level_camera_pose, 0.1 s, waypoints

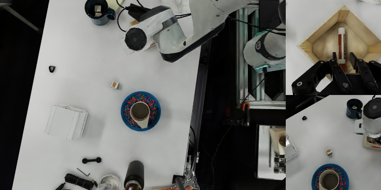R 20 937 348, 12 91 39, 96 -2 -27, 35. Camera 981, 0 100 7, 100 0 0
R505734337512591539596498473035

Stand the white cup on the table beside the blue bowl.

R505729337511592539596500474036
